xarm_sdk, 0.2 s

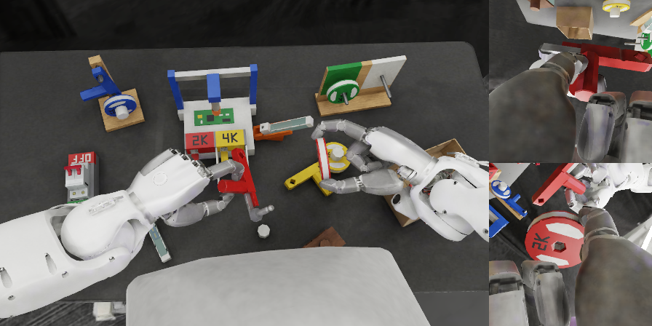R 406 -108 217, -6 93 -36, -99 -11 -11, 66, tips -48 -56 203, -47 -135 201, -16 -72 106, 1 -77 95, 21 -84 84. L 372 43 197, 22 -69 -69, 79 -28 54, 17, tips -42 82 195, -41 109 195, -17 71 106, 1 78 96, 18 81 87. Camera 158 26 840, 37 0 -93, -1 -100 0
right.set_servo_cartesian([406.4, -108.4, 217.5, -162.7, 68.2, -67.6])
right.set_gripper_position(581)
right.move_thumb(-47.8, -55.9, 202.7)
right.move_index(-46.5, -135.0, 200.6)
right.move_middle(-16.2, -72.1, 106.2)
right.move_ring(1.4, -77.1, 94.5)
right.move_little(20.7, -84.2, 84.1)
left.set_servo_cartesian([372.2, 42.7, 197.3, 141.9, 29.1, 49.4])
left.set_gripper_position(149)
left.move_thumb(-41.9, 81.6, 195.4)
left.move_index(-41.4, 108.6, 195.4)
left.move_middle(-17.2, 71.4, 105.5)
left.move_ring(0.6, 78.1, 96.4)
left.move_little(18.3, 80.9, 86.6)

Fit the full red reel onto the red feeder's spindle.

right.set_servo_cartesian([387.7, -87.8, 214.7, -148.3, 54.1, -43.8])
right.set_gripper_position(466)
right.move_thumb(-48.1, -55.2, 202.7)
left.set_servo_cartesian([371.9, 42.6, 197.2, 141.9, 29.2, 49.4])
left.set_gripper_position(0)
left.move_thumb(-42.0, 81.4, 195.5)
